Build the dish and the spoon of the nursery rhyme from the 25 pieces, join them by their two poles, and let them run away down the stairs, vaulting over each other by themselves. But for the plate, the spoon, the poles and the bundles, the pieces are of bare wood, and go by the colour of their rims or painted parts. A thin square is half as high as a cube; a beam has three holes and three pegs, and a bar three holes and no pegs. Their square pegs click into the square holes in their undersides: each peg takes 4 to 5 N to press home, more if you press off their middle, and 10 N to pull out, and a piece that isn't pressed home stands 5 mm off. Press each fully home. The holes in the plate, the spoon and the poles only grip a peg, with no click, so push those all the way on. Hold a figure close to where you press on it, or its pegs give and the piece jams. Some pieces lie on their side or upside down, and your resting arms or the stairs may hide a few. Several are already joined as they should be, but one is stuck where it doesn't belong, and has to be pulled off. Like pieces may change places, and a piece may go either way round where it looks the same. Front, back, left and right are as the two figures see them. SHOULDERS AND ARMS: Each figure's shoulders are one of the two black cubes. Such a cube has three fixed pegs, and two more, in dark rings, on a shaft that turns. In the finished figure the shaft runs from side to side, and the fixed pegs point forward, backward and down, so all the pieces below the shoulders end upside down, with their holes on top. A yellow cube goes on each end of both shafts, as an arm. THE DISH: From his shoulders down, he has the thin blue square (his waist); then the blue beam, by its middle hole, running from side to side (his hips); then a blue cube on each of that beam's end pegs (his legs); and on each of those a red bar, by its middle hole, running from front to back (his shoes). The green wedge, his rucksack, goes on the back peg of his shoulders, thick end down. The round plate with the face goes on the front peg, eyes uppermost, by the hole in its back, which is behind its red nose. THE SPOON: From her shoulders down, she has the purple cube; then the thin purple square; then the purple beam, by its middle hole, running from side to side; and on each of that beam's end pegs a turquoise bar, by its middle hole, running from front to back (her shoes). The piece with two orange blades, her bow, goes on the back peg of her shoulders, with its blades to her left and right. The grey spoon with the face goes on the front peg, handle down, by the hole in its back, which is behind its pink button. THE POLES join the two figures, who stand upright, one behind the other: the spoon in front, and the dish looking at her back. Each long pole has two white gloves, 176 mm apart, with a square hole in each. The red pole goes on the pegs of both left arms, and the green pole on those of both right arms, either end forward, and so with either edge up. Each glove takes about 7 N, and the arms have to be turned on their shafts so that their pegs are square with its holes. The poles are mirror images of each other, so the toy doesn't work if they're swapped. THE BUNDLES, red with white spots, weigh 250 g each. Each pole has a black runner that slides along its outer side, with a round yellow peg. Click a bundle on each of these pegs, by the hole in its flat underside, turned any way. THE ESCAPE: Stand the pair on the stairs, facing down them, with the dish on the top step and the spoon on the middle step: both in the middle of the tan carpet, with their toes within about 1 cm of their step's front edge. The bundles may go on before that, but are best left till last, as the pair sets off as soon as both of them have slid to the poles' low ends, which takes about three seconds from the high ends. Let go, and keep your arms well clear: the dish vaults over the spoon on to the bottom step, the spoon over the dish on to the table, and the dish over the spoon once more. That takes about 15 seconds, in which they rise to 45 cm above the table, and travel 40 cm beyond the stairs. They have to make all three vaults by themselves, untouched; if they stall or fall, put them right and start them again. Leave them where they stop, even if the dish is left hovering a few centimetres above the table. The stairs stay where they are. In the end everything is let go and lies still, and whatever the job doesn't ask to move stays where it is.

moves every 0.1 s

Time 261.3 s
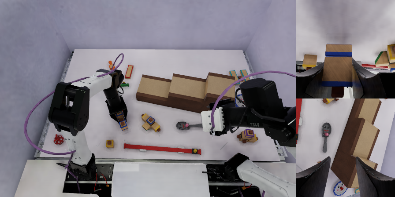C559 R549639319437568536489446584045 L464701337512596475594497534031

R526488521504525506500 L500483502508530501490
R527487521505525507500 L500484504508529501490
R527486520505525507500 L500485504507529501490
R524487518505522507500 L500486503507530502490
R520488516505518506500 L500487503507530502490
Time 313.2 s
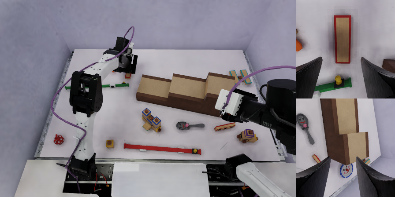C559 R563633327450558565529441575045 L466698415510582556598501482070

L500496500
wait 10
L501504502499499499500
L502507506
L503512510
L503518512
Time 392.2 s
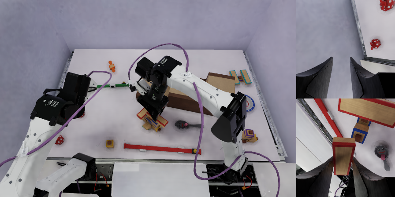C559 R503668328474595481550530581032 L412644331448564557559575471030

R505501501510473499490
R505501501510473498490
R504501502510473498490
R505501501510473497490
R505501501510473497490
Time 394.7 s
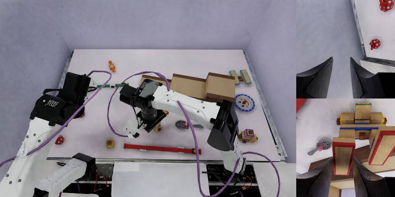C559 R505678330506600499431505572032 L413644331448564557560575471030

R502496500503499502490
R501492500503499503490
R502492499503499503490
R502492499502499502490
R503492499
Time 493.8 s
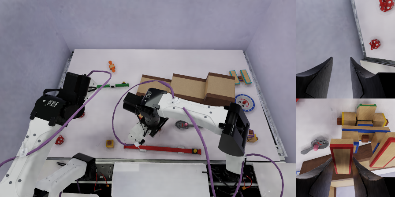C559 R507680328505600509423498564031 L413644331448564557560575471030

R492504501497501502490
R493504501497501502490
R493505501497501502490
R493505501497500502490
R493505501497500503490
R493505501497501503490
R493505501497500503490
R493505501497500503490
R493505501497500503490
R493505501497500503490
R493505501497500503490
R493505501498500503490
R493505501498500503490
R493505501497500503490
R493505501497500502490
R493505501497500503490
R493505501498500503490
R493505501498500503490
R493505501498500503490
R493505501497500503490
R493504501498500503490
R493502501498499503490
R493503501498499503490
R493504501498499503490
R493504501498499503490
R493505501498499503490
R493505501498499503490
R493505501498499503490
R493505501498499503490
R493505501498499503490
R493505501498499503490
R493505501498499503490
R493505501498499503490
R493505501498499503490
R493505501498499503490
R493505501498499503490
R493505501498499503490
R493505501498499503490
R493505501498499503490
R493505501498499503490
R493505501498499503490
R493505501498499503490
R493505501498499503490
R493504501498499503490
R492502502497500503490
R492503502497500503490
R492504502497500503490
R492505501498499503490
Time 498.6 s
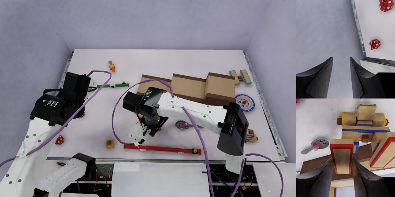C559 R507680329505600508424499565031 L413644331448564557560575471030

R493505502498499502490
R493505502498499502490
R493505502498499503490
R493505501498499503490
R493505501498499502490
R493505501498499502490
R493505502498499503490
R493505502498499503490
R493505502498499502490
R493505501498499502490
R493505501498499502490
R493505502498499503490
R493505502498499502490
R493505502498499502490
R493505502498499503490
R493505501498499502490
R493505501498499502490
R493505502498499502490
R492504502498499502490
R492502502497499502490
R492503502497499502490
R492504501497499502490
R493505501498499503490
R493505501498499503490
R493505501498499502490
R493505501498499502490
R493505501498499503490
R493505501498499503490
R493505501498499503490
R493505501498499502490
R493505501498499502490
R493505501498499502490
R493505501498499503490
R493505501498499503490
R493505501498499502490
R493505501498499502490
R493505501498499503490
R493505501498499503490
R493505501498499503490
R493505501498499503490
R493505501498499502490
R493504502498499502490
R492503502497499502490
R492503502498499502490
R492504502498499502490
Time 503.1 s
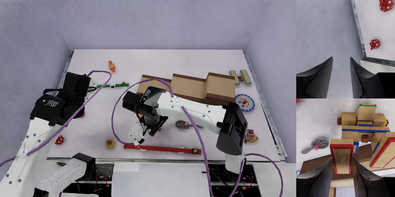C559 R507680329505600507424500564031 L413644331448564557560575471030

R493505502498499502490
R493505502498499502490
R493505502498499502490
R493505502498499502490
R493505502498499502490
R492505502498499502490
R493505502498499502490
R493505502498499502490
R492505502498499502490
R493505502498499502490
R492505502498499502490
R493505502498499502490
R493505502498499502490
R493505502498499502490
R493505502498499502490
R492505502498499502490
R493505502498499502490
R493505502498499502490
R493505502498499502490
R493504502498499502490
R492503502497499502490
R492503502497499502490
R492504502497499502490
R492505502498500502490
R493505502498499502490
R493505502498499502490
R493505502498500502490
R493505502498500502490
R492505502498499502490
R493505502498499502490
R493505502498500502490
R493505502
R493505502
R493505502498499502490
R493505502498500502490
R492505502498499502490
R493505502498500502490
R493505502498500502490
R492505502498499502490
R493505502
R493505502498500502490
R493505502498500502490
R492502502498499502490
R492499502498500502490
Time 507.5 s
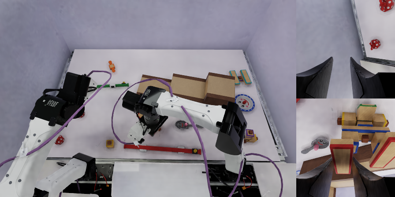C559 R507680329506600506423500564031 L413644331448564557560575471030

R492496502498500502490
R493493502498500502490
R493490502498499503490
R492488501499499504490
R492488502499499504490
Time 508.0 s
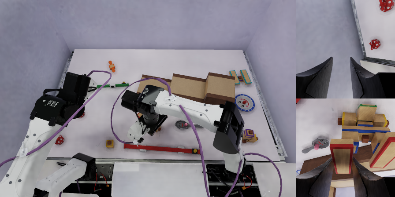C559 R506680329507600505424502565031 L413644331448564557560575471030

R492489502500499504490
R492489502500499504490
R492489502501499505490
R492489502501499505490
R492489502501499505490
R492489502501499505490
R492489502501499505490
R493489503501499505490
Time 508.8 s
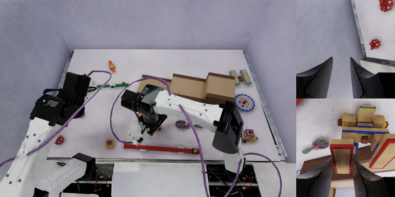C559 R506679329506600504423502564031 L413644331448564557560575471030

R494490503501500504490
R496492503
R498493503
R500494503
R501495503
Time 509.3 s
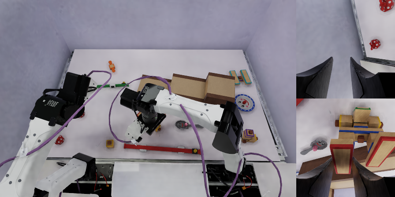C559 R504678329503600503423500564031 L413644331448564557560575471030

R501496503
R501495503
R501496503
R501495503
R501495503
R501495503
R501495503
R501495503
R501496503
R502497503
R502497502
R502497502
R502498502
R501498502
R501498502
R501498502
R501498502
R501498502
R501498502
R501498501
R501498501
R501498501
hold
R500500501
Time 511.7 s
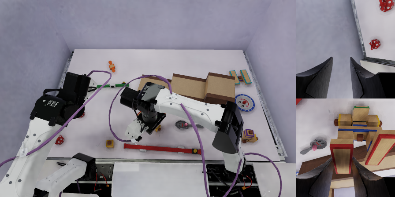C559 R504677329503600504423500564031 L413644331448564557560575471030

R498501501
R497501501
R496502501
R497504501
R499506500
R500507500
R500508500
R499508500
R500508500
R500508500
R500509500
R500509500
R500509500
R501509499
R501509499
R501509499
R501509499
R501509499
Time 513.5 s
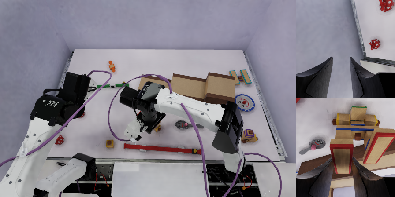C559 R503677330502600504423499564031 L413644331448564557560575471030

R501508499
R501507499
R499504500
R499502500
R499502500
R498502500
R499501500
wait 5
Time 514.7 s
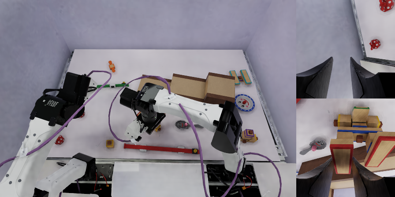C559 R504678329504600504423500564031 L413644331448564557560575471030

hold
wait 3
R498499500499501501490
R496499500498503502490
R496499500498503502490
R497500500499503502490
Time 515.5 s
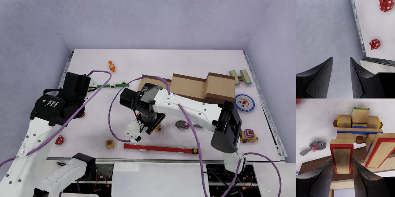C559 R504679329504600503424501565031 L413644331448564557560575471030

R496499500499502502490
R496498500499502503490
R497498500499502502490
R497498500499502502490
R498498500
R498498500
R498498500
R498498500
R498498500
R498498500
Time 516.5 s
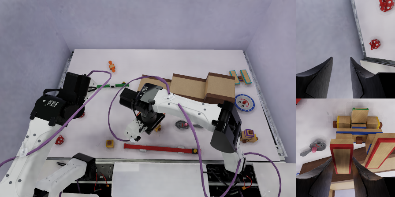C559 R503680330503600503425500566031 L413644331448564557560575471030

R498498500
R497498500
R497498500
R497498500
R498498500
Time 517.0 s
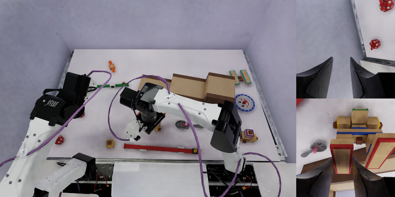C559 R503679330502600502426500567031 L413644331448564557560575471030

R498498500
R498498501
R498498501
R498498501
R498498500
R497498499
R497498500
R497499500
R497498500
R497499500
R497499500
R498499500
R497498500
R498499500
R498499500
R498499500
R498499500
R498498500
R498499499
R498499500
R498499500
R498499500
R498499500
R498499499
R498499499
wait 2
R498502500
R497505499
R497506499
R499505500
R501504500
R502504499
R502504499
R501504499
R502504499
R501504499
R502504499
R502504499
R502504499
R502504499
R502504499
R502504499
R502504499
R501504499
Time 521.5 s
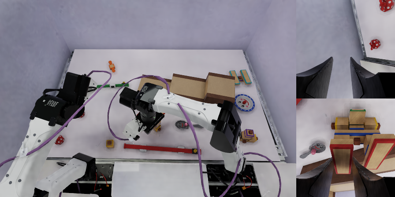C559 R503680330502600503426499567031 L413644331448564557560575471030

R501504500
R500503500
R500503500
R501495500
R501487501
R501485501
R501483500
R502486499
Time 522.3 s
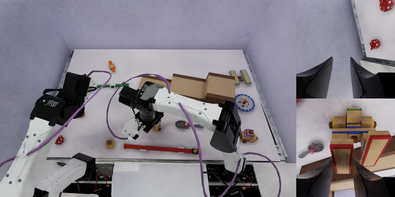C559 R501678330500600504426497567031 L413644331448564557560575471030

R504490498
R504494499
R504497499
R504498499
R503500499
R504501499
R505502498
R504502498
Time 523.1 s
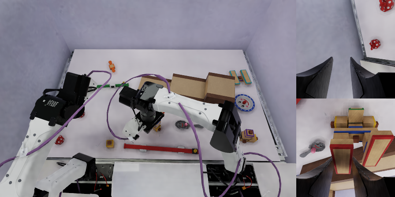C559 R502678330501600503426499567031 L413644331448564557560575471030

R503501499
R502499500
R502499500
R502498499
R502498499
R502498499
R503498499
R503498499
R503498500
R503498499
R503498499
R502498499
R503498499
R503498499
R503498499
R503498499
R503498499
R503498499
R503500499
R504501498
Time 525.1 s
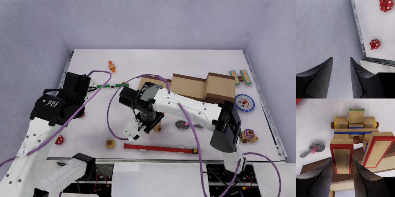C559 R502679330501600503426499567031 L413644331448564557560575471030

R503501498
R503501498
R501498499
R501498500
R500497500
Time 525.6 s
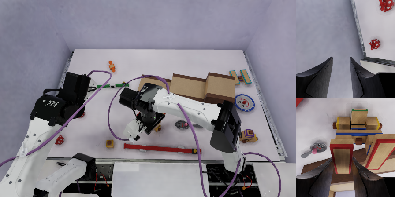C559 R503680330503600502426500567031 L413644331448564557560575471030

R500497500
R500497500
R500497500
R500497500
R500497500
R500497500
R500497500
R500497500
R500497500
R500497500
R500497500
R500497500
R500497500
R500497500
R500493500
R500488500
R499488500
R498488500
R499491499
R500493499
R500495499
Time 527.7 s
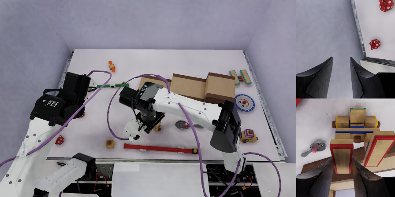C559 R503678330502600503426500567031 L413644331448564557560575471030

R500496499
R499497500
R499498500
R499499500
R499500500
hold
R500500499
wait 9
R500500500
R499501500
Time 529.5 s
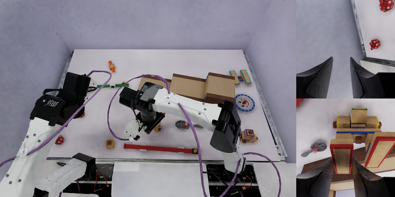C559 R503679329503600502426500567031 L413644331448564557560575471030

hold
R498501501
R498500501
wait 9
R500503500
R500506500
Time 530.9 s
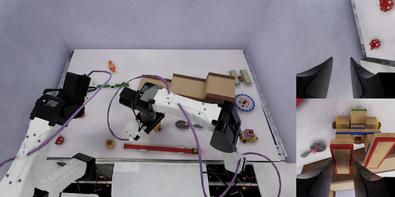C559 R503679329502600503426500567031 L413644331448564557560575471030

R500508500
R500506500
R500503500
R500501500
hold
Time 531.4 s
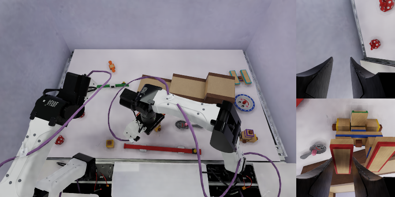C559 R503681329503600502426500567031 L413644331448564557560575471030

hold
hold
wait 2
R500501500
R500503500
R502512497497500498490
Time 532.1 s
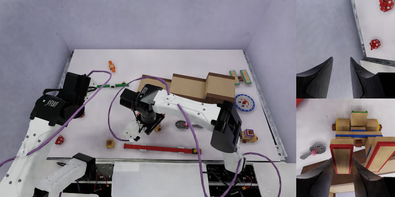C559 R503681329502600503426500567031 L413644331448564557560575471030

R503521494495500497490
R504527491493500495490
R504532489491500494490
R505530488490500493490
R506532487489500492490
R506532487489500492490
R506532487489500493490
R507532486490500493490
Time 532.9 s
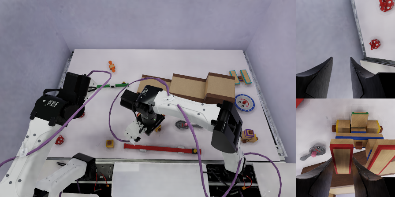C559 R503683329502600503426500567031 L413644331448564557560575471030

R509533485491500494490
R506533486492500492490
R503533487492500490490
R501532489489500489490
R502531490486500489490
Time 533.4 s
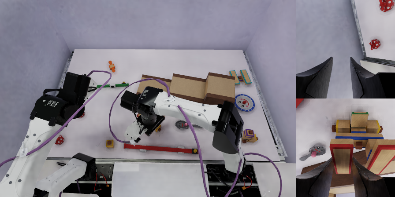C559 R503683329502600504426499567031 L413644331448564557560575471030

R505531489486500492490
R508531488486501495490
R505523490490500497490
R502515493494499498490
R500507496497499499490
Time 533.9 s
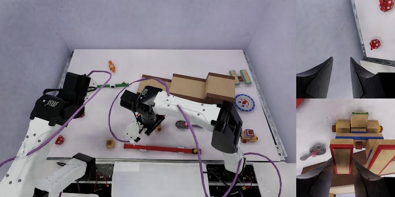C559 R503683329502600503426499567031 L413644331448564557560575471030

R499498499499499500490
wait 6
R498499500
R498499500
hold
R500500502
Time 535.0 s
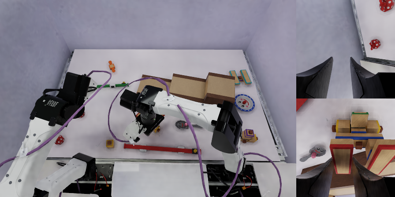C559 R502682328500600502425499567031 L413644331448564557560575471030

R501501502
R501501502
R501502502
R501502502
R501502502
R501502502
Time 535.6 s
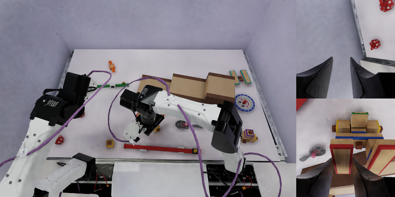C559 R502682328500600502425499566031 L413644331448564557560575471030

R501499502 L502499500500500497525
R501496502 L504499499500500495525
R500487502502500500490 L508497498500499490518
R500480501 L511496496501498486500
R500473498504500507490 L516494494500497481500
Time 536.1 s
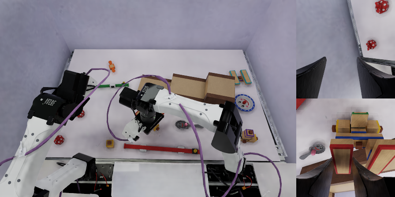C559 R501678329499600502425497566031 L414643331453567557565570472055

R500469495506501513490 L521495492499496477500
R502471493507501518490 L524496490498496474500
R500469492509501524490 L527497488498495472500
R494472492510501528490 L529499486498495472500
R489477493510501529490 L531498486498494471500
